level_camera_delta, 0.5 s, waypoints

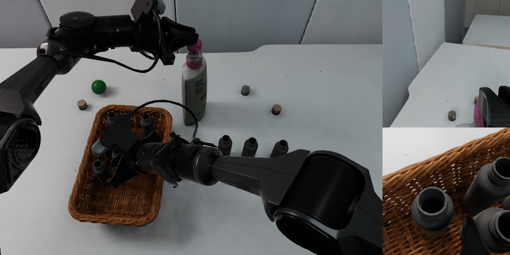R -167 623 327, -59 70 40, 56 1 83, 30. L -4 421 500, 90 28 33, 34 0 -94, 9. Camera 696, -1 84 55, 100 1 0

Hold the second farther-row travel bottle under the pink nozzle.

R501498500500500500510 L500500500500500500499
